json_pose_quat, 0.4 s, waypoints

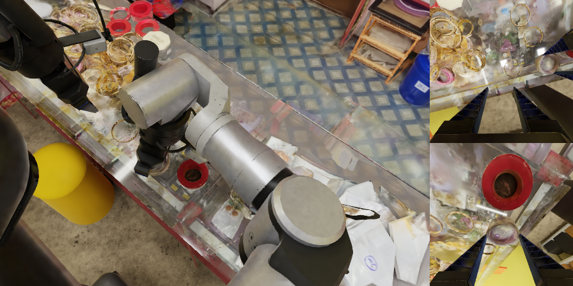R 295 110 38, -7 16 -98, -93 -37 0, 73. L 285 283 111, 25 -7 -97, -25 -97 1, 59. Camera 151 -191 697, 35 30 -89, 65 -76 0
{"right": {"position": [0.295, 0.110, 0.038], "rotation": [0.048, -0.824, 0.559, 0.074], "gripper": 0.073}, "left": {"position": [0.285, 0.283, 0.111], "rotation": [0.020, 0.983, -0.127, 0.129], "gripper": 0.059}}

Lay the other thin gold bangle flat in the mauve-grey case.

{"right": {"position": [0.296, 0.110, 0.036], "rotation": [0.048, -0.825, 0.558, 0.074], "gripper": 0.093}, "left": {"rotation": [0.020, 0.983, -0.126, 0.129], "gripper": 0.060}}
